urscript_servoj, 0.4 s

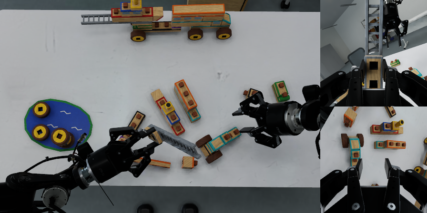R joints 131 -29 -84 100 54 37 -10, 341 -188 198, 15 49 -86, 84 40 37, 46. L joints -55 43 22 -108 -12 -33 -43, 296 35 236, 46 -88 8, -74 -43 -51, 32. Camera 166 21 1005, 26 0 -97, -1 -100 0
servoj([2.2807, -0.4981, -1.4739, 1.7436, 0.9357, 0.6468, -0.1754]) # right
rq_move(121) # right
servoj([-0.9581, 0.7576, 0.3796, -1.8890, -0.2045, -0.5795, -0.7567]) # left
rq_move(164) # left

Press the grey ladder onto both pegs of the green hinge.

servoj([2.1899, -0.5063, -1.3319, 1.6748, 0.9564, 0.7525, -0.2099]) # right
servoj([-0.8825, 0.7730, 0.2812, -1.8898, -0.2006, -0.5669, -0.6858]) # left
rq_move(255) # left
